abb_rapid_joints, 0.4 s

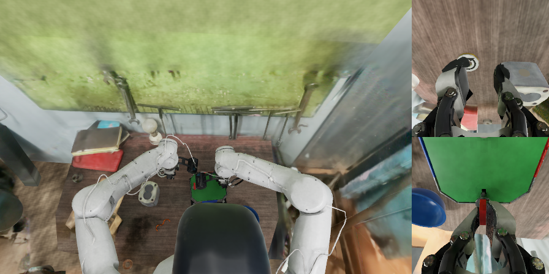R joints 28 -77 -40 -83 4 -34 57, 435 -77 141, -1 -1 -100, 99 12 -1, 8. L joints 5 -62 0 -74 23 -47 -73, 487 160 107, 3 0 -100, -100 6 -3, 31. Camera 78 20 1211, 49 -1 -87, 1 -100 2
T_ROB_R: MoveAbsJ [27.8,-77.1,-39.7,-83.1,4.2,-33.6,56.6], vmax, fine, tool0;
T_ROB_R: g_MoveTo 8.1;
T_ROB_L: MoveAbsJ [4.6,-61.7,0.1,-73.8,22.6,-46.6,-72.9], vmax, fine, tool0;
T_ROB_L: g_MoveTo 30.6;

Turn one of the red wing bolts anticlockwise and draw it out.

T_ROB_R: MoveAbsJ [31.3,-67.3,-37.5,-88.3,3.2,-29.2,53.2], vmax, fine, tool0;
T_ROB_R: g_MoveTo 0.0;
T_ROB_L: MoveAbsJ [-3.1,-65.1,8.8,-76.7,23.7,-55.9,-68.4], vmax, fine, tool0;
T_ROB_L: g_MoveTo 29.9;
